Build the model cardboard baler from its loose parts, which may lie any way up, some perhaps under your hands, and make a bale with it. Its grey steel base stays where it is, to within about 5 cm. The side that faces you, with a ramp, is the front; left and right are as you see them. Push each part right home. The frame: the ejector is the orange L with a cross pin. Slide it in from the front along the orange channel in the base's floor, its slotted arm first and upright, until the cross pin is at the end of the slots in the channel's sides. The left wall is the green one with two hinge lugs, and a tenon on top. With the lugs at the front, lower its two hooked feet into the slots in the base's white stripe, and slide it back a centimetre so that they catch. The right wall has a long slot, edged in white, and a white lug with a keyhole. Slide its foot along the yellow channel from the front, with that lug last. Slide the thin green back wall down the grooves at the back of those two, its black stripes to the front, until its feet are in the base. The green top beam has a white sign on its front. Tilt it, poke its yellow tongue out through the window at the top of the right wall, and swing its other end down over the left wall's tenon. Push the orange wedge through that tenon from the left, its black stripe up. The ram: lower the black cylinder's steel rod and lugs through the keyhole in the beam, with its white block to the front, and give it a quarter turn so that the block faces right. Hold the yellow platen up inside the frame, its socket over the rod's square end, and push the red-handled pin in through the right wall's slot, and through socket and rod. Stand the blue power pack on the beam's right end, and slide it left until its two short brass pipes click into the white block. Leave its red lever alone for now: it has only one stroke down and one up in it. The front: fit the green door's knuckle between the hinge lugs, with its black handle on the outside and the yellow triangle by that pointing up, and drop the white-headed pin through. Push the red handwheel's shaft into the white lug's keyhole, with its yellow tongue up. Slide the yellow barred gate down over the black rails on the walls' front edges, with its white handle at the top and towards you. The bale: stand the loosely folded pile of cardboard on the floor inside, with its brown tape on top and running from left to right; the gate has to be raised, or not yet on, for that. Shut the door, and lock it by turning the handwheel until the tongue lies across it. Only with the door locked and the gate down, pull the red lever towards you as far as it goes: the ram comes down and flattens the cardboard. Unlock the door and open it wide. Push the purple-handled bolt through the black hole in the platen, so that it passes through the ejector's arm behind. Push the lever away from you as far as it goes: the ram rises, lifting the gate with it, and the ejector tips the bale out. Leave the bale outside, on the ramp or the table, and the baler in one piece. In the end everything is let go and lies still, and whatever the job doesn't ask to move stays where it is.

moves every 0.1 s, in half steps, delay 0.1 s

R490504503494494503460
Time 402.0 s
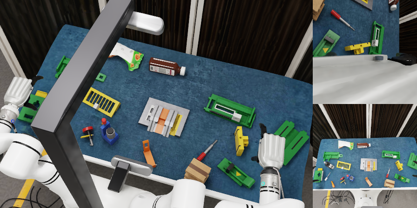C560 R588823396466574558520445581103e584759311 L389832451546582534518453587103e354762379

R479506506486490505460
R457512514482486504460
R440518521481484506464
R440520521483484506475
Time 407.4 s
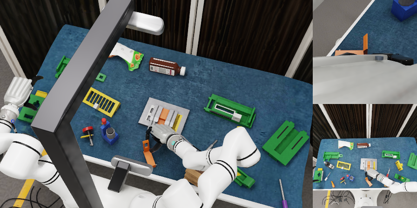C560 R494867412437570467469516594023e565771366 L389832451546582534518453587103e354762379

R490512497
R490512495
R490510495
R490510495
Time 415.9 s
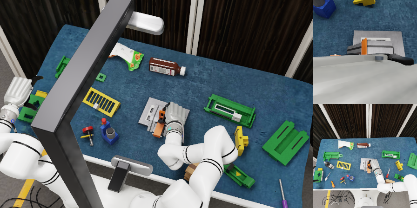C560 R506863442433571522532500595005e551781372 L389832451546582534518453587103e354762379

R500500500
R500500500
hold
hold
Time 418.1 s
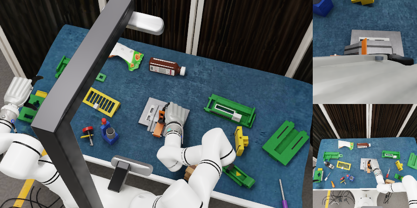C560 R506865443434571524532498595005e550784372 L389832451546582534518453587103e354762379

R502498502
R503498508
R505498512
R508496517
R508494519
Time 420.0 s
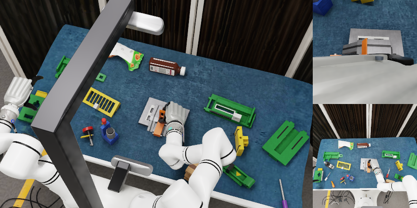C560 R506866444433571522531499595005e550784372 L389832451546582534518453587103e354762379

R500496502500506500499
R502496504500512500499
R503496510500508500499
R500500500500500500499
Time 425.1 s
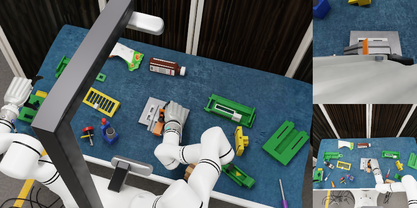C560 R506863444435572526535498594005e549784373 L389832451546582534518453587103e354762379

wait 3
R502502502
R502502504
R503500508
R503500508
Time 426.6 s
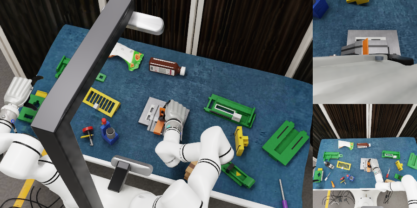C560 R506864445435572525535500594005e549783373 L389832451546582534518453587103e354762379

hold
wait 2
R500498502
R498496504500504500499
R499496506
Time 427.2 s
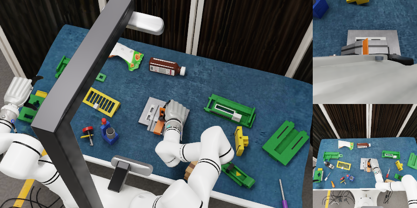C560 R506864445435572525536500593005e549783373 L389832451546582534518453587103e354762379

R501496508
R501498510
R501498510
R501498510
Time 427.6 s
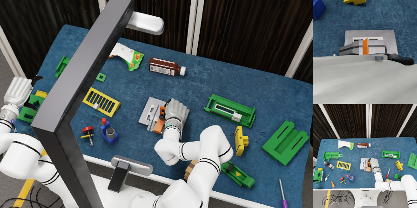C560 R507864447435572525537500593005e548783373 L389832451546582534518453587103e354762379

R501498510
R501498510
R501498510
R501498512
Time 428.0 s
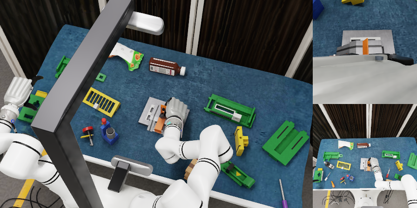C560 R507864448435572525537500593005e548783374 L389832451546582534518453587103e354762379

R501498512
R501496510
R501498510
R501498510
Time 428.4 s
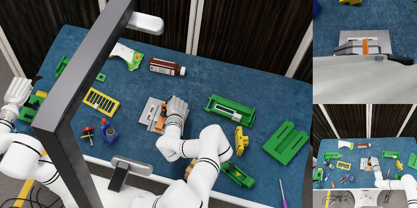C560 R508864450435572525537500593005e548782374 L389832451546582534518453587103e354762379

R501498510
R499498506
R498498504
R498498502
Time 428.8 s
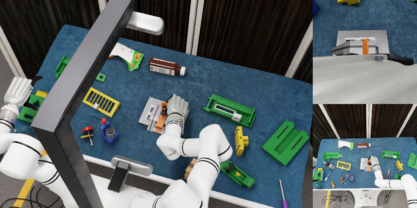C560 R509864451435572526537500593005e548782374 L389832451546582534518453587103e354762379

R498498502
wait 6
R498500502502498500499
R498502500
R500500500
hold
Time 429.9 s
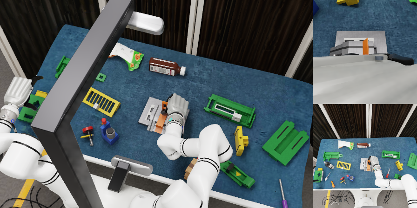C560 R509864452435572526537499593005e548782374 L389832451546582534518453587103e354762379

R500500498
R500500496
R500500496
hold
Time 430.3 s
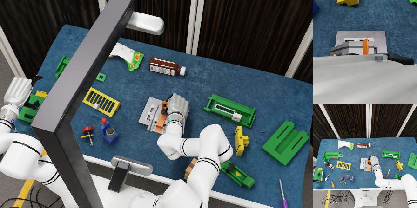C560 R509863452435572526536499593005e548782374 L389832451546582534518453587103e354762379

hold
hold
R500504498500502500499
R502506498
R502508498
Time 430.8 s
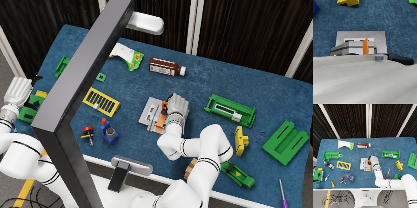C560 R509863452435572526537499593005e548782374 L389832451546582534518453587103e354762379

R502508500500504500499
R502506500
hold
hold
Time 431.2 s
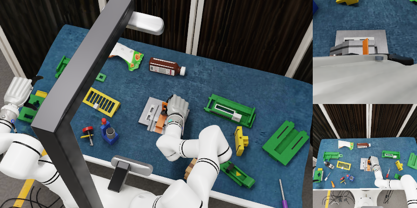C560 R509864452436572527538499593005e547783374 L389832451546582534518453587103e354762379

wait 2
R502502504
R502504504
R502504504
hold
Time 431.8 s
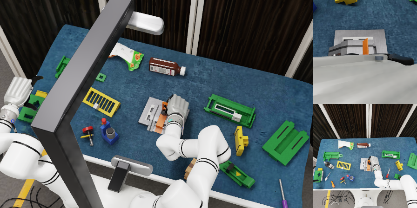C560 R509865452436572528538499592005e547784374 L389832451546582534518453587103e354762379

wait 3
R500500500
R500500502
R501500506
R503500508
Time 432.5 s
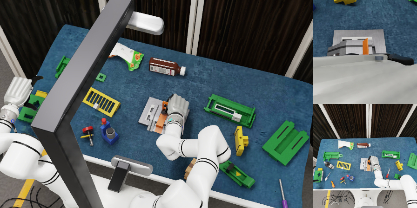C560 R509865453436572528538498592005e547784374 L389832451546582534518453587103e354762379

R503500508
R503500508
R503500510
R503500510
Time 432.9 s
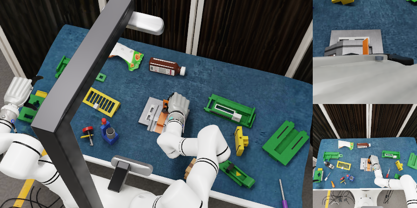C560 R510865455436572528538499592005e546783374 L389832451546582534518453587103e354762379

R501500508
R501500506
R501500506
R501500508
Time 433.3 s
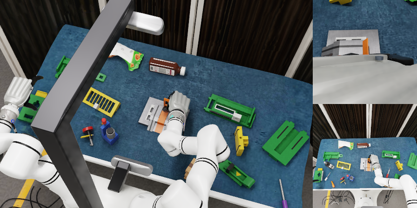C560 R511865456436572528538499592005e546783374 L389832451546582534518453587103e354762379

R501500508
R501500506
R501500506
R501500506
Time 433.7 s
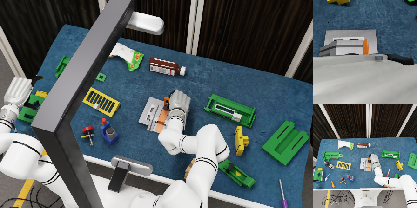C560 R511865458436572528538499592005e546783375 L389832451546582534518453587103e354762379

R500500500
hold
hold
hold
R500498498500500500516 L517496516493502505460
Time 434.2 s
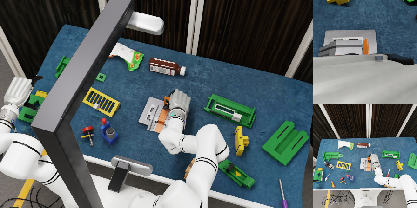C560 R511865458436572528538499592005e546783375 L389832451546582534518453587103e354761380

R500498500500500500516 L531492531489502509460
R508498497500500500511 L550488545489504509473
R517494494 L556494549487504509500
R521494492 L556496545489504509500
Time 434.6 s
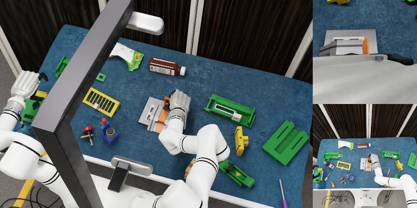C560 R512864457436572528538499592010e547783374 L395832457541587528522461589058e356756385

R527492488 L556500543491502509500
R536490485 L560510542489502511500
R541488486 L564512542489502511500
R547472486496494496531 L565518540489500511500
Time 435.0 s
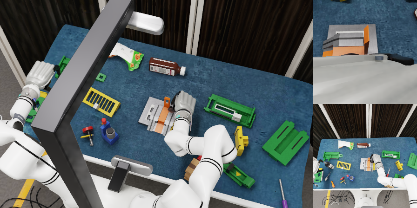C560 R517863455436572528538499592011e552780373 L405833466533592521526470592057e362753394

R550456484493486491531 L565524538489500511500
R555446489493484489518 L565526536489500511500
R553444487495484489506 L557528539491500511500
R550444484497484492500 L552530541491500511500
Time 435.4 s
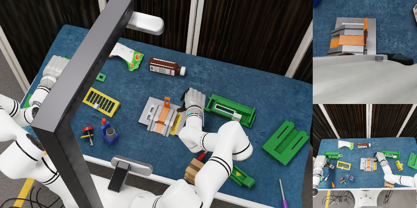C560 R527855452438576519530501595038e561768370 L416838474523596514528479594057e371754404

R550442484497484490500 L550532541493500513500
R535460489497490494500 L538520528495500508500
R533460487499490494500 L536522527495502506500
R536454479501488494500 L533530539493500509500
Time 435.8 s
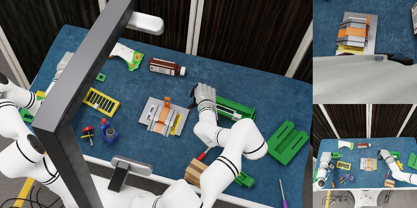C560 R535845450441580512521501598038e567756365 L424843481516598510529486595057e381757412

R552444481505488492500 L544534544493502511500
R537462487503492494500 L531522529495502508500
R534466483504494496500 L525524528495502506500
R536458475508494497500 L523534538493502509500
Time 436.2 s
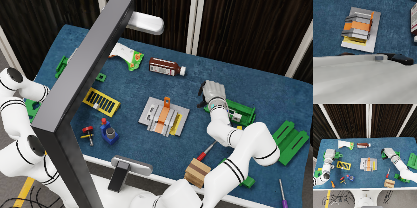C560 R542836447443582510515499599038e573749358 L430849488509599506530491595057e390759416

R555450473511494493500 L532538541491502509500
R538466481507496495500 L526526526495502506500
R536470477509498495500 L518524520495502506500
R541464470514498497500 L512532519495502508500
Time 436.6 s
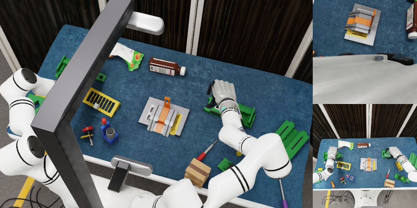C560 R550828442446583513511492599038e578746347 L435854495504600502532497595057e399763418

R557458467516500495500 L516534522495502508500
R542472476511502495500 L511526511496502504500
R537474473512502495500 L506520505
R541468468516504495500 L500522502
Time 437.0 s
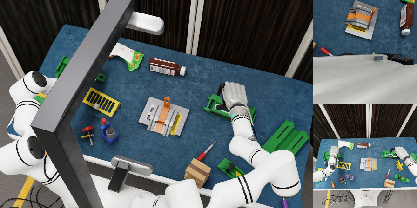C560 R558822437448583521511482598038e582746336 L437860499500600500533500595057e405767418

R560464461519506494500 L500528500
R541476474512504495500 L502522498
R539480471513506493500 L502510498
R544474464517508494500
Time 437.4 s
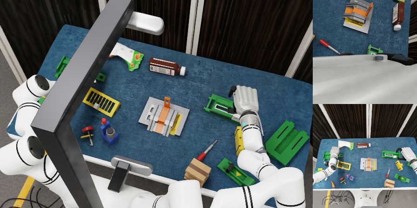C560 R567816431451581532513471595038e584747325 L437863499500600499533500594057e406771418

R558470457519512492500
R539482469511508495500
R535484469509510493500
R544480460511514489500
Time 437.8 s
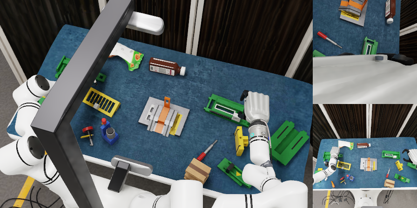C560 R576811425457580543518461590038e584748317 L437864499500600499533500594057e406771418

R552478455511516491500
R537486467507512493500
R529492473503510490500
R525496472499510490500
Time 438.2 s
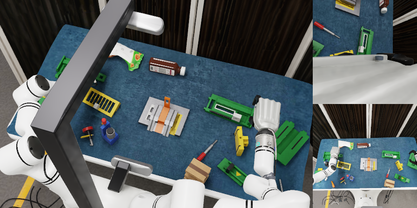C560 R585807418467579551523454586038e583747311 L437864499500600499533500594056e406771418

R525496472499510492500
R518496480499508494500
R516498483499508494500
R511498487498506496500
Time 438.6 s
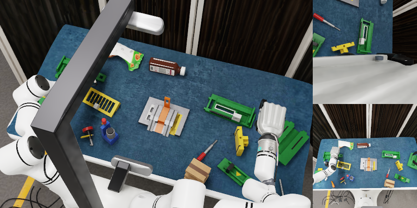C560 R589806414476581553525453584038e582746309 L437864499500600499533500594056e406771418

R507500491
R507502491498504496500
R507504489497506492500
R507504487497506492500
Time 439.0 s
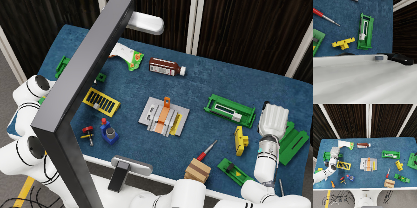C560 R591806412481583553527452584038e582745308 L437864499500600499533500594056e406771418

R505504488497506494500
R503502492
hold
hold
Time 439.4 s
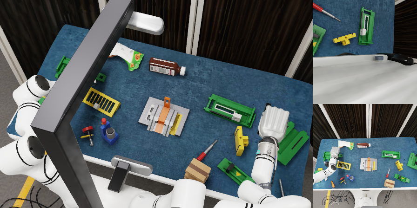C560 R592807410486584552528453584038e582745308 L437864499500600499533500594056e406771418

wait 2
L500512500500500502500
L500526500
L500534496
L498532496
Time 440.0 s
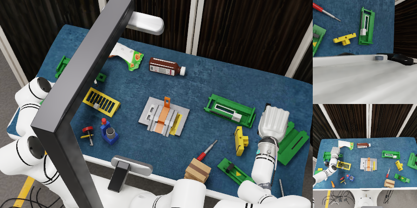C560 R592807410486584552528453584038e582745308 L437866499500600500533500595056e407774417

L498522498
L500518500
L500516500
L500516498
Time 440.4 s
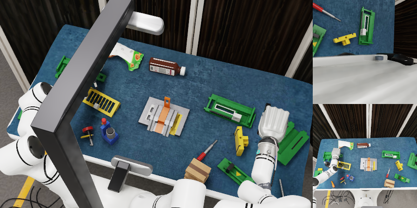C560 R592807410486584552528453584038e582745308 L437871499500600499533501595056e409778415

L500514498
L500514500
L500510500500500500486
L500504500500500500486
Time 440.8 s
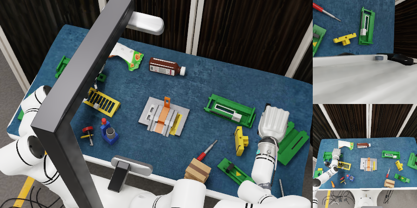C560 R592807410486584552528453584038e582745308 L437874499500600499533501595052e410781414

L500500500500500500495
hold
hold
hold
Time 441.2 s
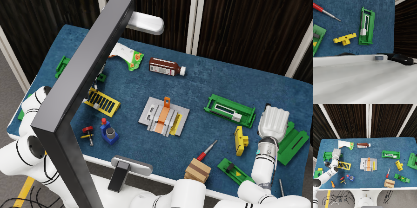C560 R592807410486584552528453584038e582745308 L437874499500600499533501595041e410782414

hold
L500502500
hold
L500502500500500500472
L500502500500500500472
L500502500500500500482
L500502500500500500482
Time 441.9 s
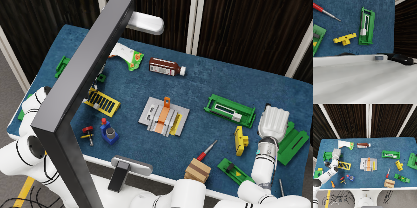C560 R592807410486584552528453584038e582745308 L437874499500600500533501595035e411782414

L500502498500500500482
hold
hold
hold
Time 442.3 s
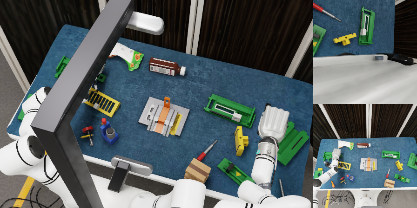C560 R592807410486584552528453584038e582745308 L437874499500600500533500595035e410782414

hold
L504492500498498496490
L510484503497496492490
L518470506495494484490
L523462508494494479490
L529454511492492473490
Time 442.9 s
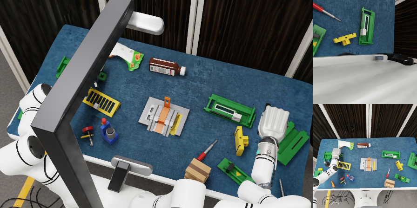C560 R592807410486584552528453584038e582745308 L439871499507600497530501595035e409778415

L531446511493490471490
L533444511493490469490
L533442513493488469490
L529444515495488469490
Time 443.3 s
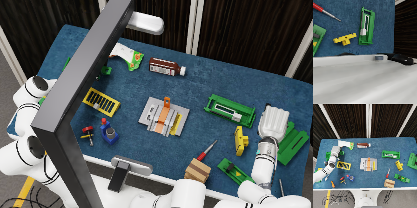C560 R592807410486584552528453584038e582745308 L445862500528596492523501597035e405772417

L527444515497490470490
L525446514497490470490
L521448516497488470490
L520450518497488470490
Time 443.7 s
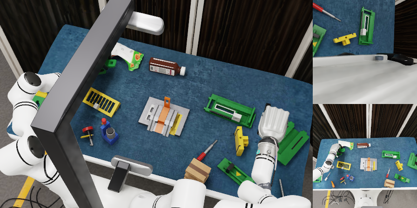C560 R592807410486584552528453584039e582745308 L451852502549587491516501599035e401768418

L521452516497488470490
L518454518499486470490
L516456518501486472490
L514460519501486472490
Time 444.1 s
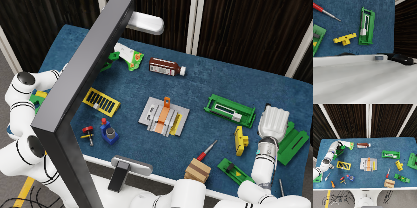C560 R592807410486584552528453584039e582745308 L456843504567574494507501600035e398768417

L516462518501486470490
L517466514501488470490
L519466512501490470490
L522468506503492468490
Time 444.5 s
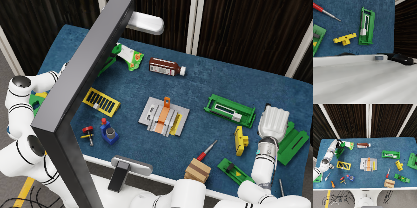C560 R592807410486584552528453584039e582745308 L459836507582558501498501600035e395771415

L524470498503496466490
L526468482501498466490
L529464471501500468490
L534454453503502468490
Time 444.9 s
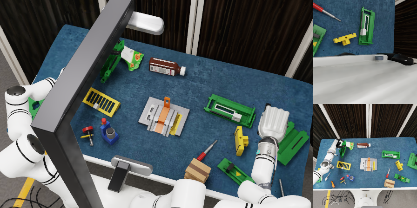C560 R592807410486584552528453584039e582745308 L465830505593537503496501600035e391780410

L535450443503504466490
L527458448501504472490
L518470461502504482490
L513476473501502488490
